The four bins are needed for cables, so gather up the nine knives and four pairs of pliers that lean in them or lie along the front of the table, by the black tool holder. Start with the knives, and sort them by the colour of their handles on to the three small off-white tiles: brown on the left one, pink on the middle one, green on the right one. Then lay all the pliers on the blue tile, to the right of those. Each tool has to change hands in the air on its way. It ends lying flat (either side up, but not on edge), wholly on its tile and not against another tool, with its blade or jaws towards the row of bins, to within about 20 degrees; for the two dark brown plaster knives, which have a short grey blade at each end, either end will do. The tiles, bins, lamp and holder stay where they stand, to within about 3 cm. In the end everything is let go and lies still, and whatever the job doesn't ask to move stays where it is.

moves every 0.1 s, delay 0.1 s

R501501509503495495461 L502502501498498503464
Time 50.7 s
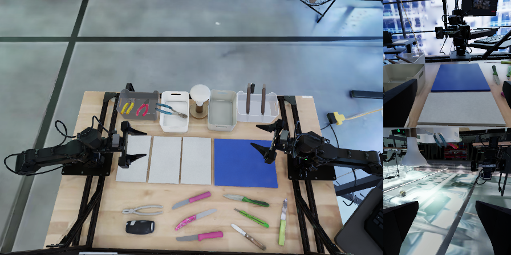C565 R561708341407504537463500407080 L456707331600501503503509400080

R502502518507489490461 L505504501497496506464
R502502519509485488473 L505503502497494506477
R503502518509485489493 L505502502496493506495
R503502520509487488500 L505503502496494506500
R503504520508486488500 L505502502496494506500
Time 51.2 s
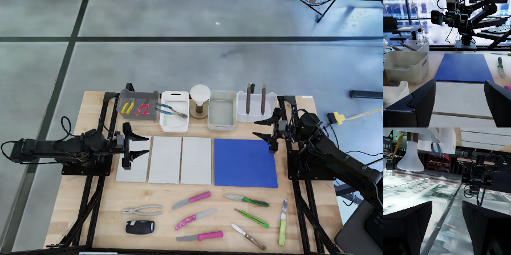C565 R562709350404518521482517403042 L458710331599511510510505401046

R502504521508486488500 L506502502496494506500
R503504520508486488500 L506502502496494506500
R503504520509487488500 L505502502496494506500
R503506521508488487500 L505502502496494506500
R502505521508487488500 L505504502496494506500
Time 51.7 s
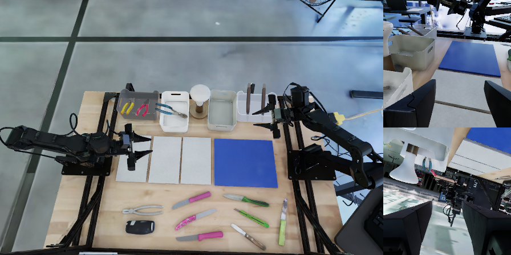C565 R563712361407538502510530405042 L460712332595523518519501402045

R503505521508487488500 L506504502496494507500
R503505521509486488500 L506504501496494507500
R504505521509487487500 L506503501496494506500
R504506521508487487500 L506503502496494506500
R504507521508487487500 L505504502496494507500
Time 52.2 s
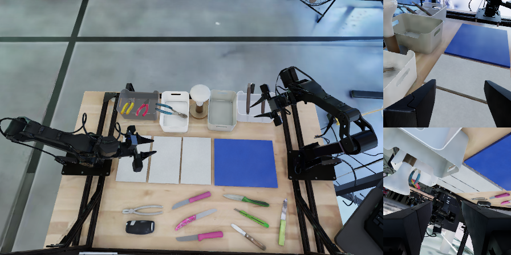C565 R565715371419557488538537415042 L463716332589538526528499404045

R503507521509487487500 L505504501496494507500
R504507521509487487500 L506504501496494506500
R503506521508487487500 L506503502496494506500
R503507521508487487500 L505503502496494507500
R504507522509487488500 L505503501496494507500
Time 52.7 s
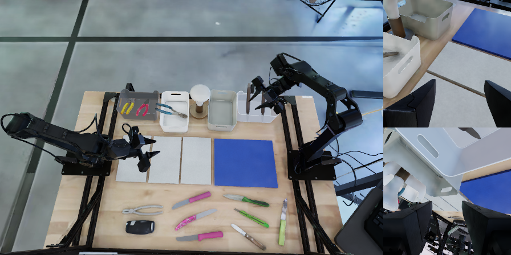C565 R567719382437576481564537433042 L465718333581550532538497408045

R504508522509487488500 L506504501497494506500
R504509521509487487500 L506504501497494506500
R504508521509487487500 L506504501496494507500
R504509520509487487500 L505504501496494507500
R504510520509487487500 L505504502496494507500
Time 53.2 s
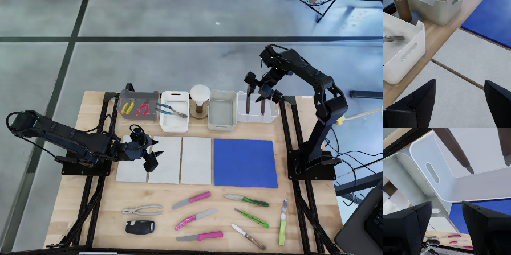C565 R569724392460590481585529455042 L468721333570562536548497412045

R504511520508487487500 L506504501496494506500
R503512519508487487500 L506504501496494506500
R502507511505492492500 L504501500498497504500
R502507509504493493500 L503501501498497503500
R502509510505492493500 L504502501498497504500
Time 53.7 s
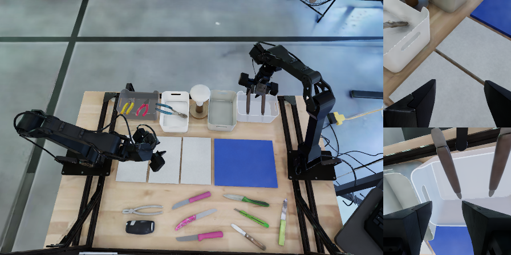C565 R570729400481597486596516475042 L469723334560570539556498417045

R503510510505492492500 L504502501498497504500
R501506506503495496500 L503500500499498502500
R500504504503496497500 L502500500499498501500
R501506503503496496500 L502500501499498502500
R502507502503496495500 L503500501499498502500
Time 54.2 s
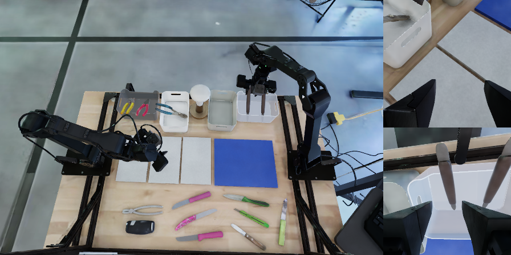C565 R571733403491599491599508486042 L470724334554574539559500419045

R501506501502497496500 L502500500499498501500
R500504502502497497500 L502500500499498501500
R500505502502497497500
R500504502502497497500 L502499500499499501500
R501504501502498498500 L502500501
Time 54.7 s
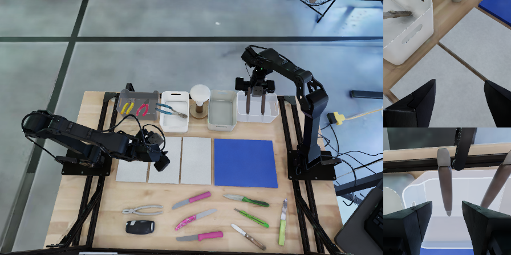C565 R571736404497600494600502492042 L471725334551576540561501421045

R500502500 L502499500
hold
hold
hold
hold
hold
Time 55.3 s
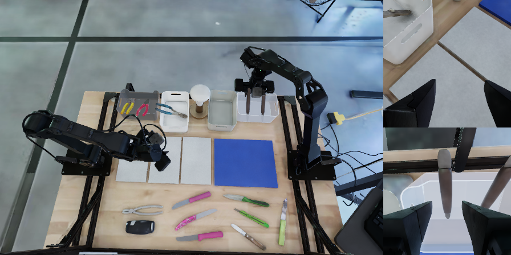C565 R571737404499600495600501493042 L471725334550577539561500421045

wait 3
R501510501
R501521501
R501524500
R500521500
R500515500
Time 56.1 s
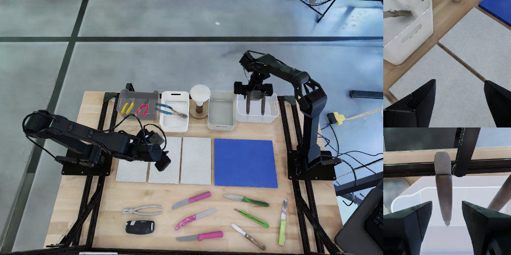C565 R572743404499600496600501493042 L471725334551577539561500421045

R500512500
R500507500
R500504499
R500501500500499500460
R501501500500499500460
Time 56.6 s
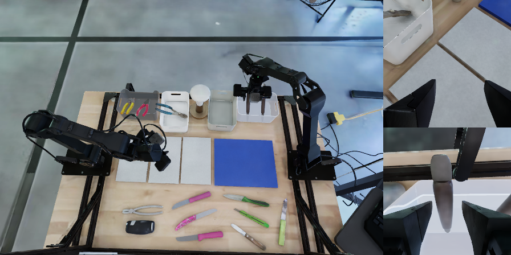C565 R572747404499600496600501493035 L471725334551577539562500421045

R500501500500500500472
R500501499500500500482
R500500499500500500482
R500501499500500500482
R501486503 L504499503
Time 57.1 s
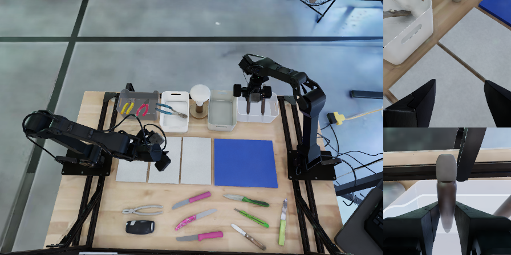C565 R572747404498600496600501494019 L471725334551577539562500421045

R501472505 L509497507500502500500
R500468506 L510497507500503500500
R500468506 L510496506501504499500
R501466507 L511496506501503499500
R501469506 L510496506500503499500
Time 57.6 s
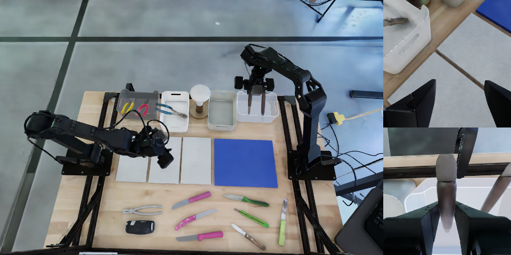C565 R571734408498600497600502494019 L475724337552576538559500419045

R493474501500505501490 L511496507500503499500
R485477498500509503490 L514496508501504499500
R476486490500515505490 L516495509501505499500
R470496485500517507490 L516495509501505499500
R469502481499519507490 L515495509501505499500
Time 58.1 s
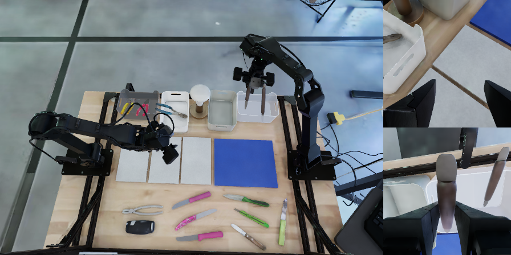C565 R565723406494600497598505480019 L482722340556575535553499415045

R469502480499519508490 L515495509501504499500
R471504478497518508490 L515495509501504499500
R471503478497518508490 L515496509501505499500
R472504476495518507490 L516496509501505499500
R473504475494518507490 L516495509500505499500
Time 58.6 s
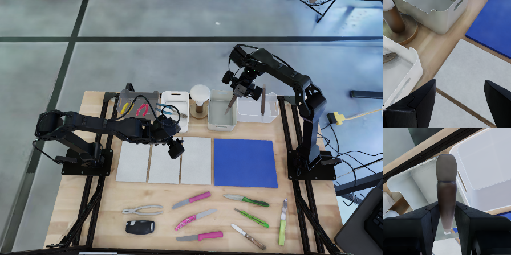C565 R550724396481598498585516449019 L489720345559574531546500411045

R474504474494517508490 L515495510500504498500
R475504473493517508490 L516495509501504498500
R477504472492517507490 L516496509501505499500
R478504471491516506490 L516496509501505499500
R479504470490516506490 L515498509501505499500
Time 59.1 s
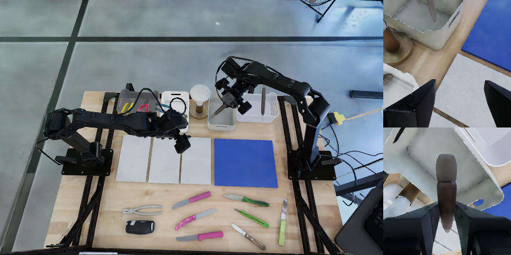C565 R537726383469595495563517425019 L497719349563573527539499408045

R480504469490516506490 L515497509501504499500
R483503471490514506490 L514498508501504499500
R487503475491512504490 L513497507501504499500
R490502480492509503490 L510499506501503499500
R495501488495505502490 L506499504
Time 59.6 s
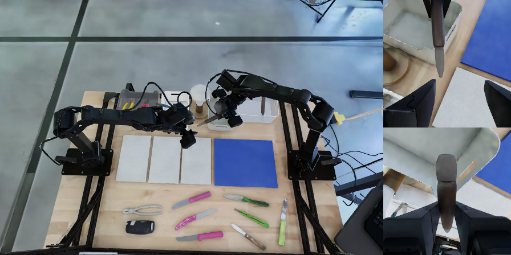C565 R528727369459591490542509410019 L504718353566571523533500406045

R496501490496504501490 L505501502500501500500
R496502490496504501490 L505501502
R496501489496505501490 L505500503500502500500
R497502491496504501490 L504500502
R497501493497503501490 L503500502
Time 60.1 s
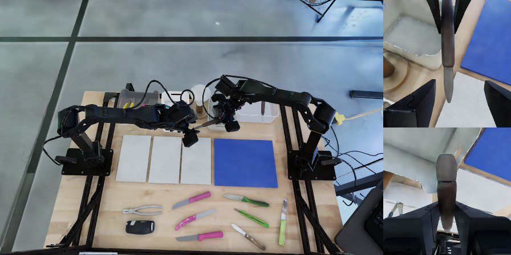C565 R526728364456589487535503406019 L506718355567571521531499405045

R498501494498502501490 L503500501
R498500495498502501490 L503500501501501499500
R499501495 L502501501
R499501495498502501490 L502501500
R498500495 L502500501
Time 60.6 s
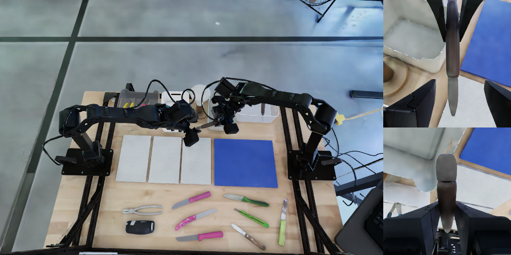C565 R525728361454588486531501405019 L507718355568571521530500405045

R499500497 L502500501
hold
hold
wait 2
L507507502
L514513505500501499500
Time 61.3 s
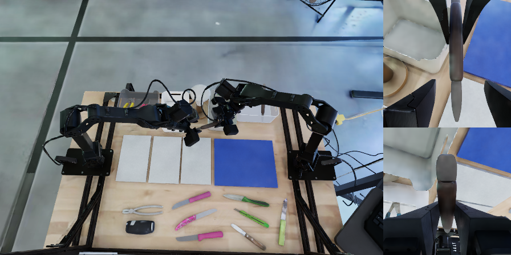C565 R525728360454587485530500405019 L508719355568571521530500405045

L515515506501501498500
L513513506
L509509504
L506506503
L503503501
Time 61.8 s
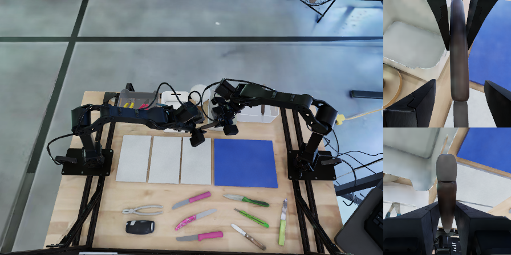C565 R525728360454587485530500405019 L514725358569569520529500404045

hold
L500500501500500500460
L500500500500500500460
L500500500500500500468
L500501500500500500484
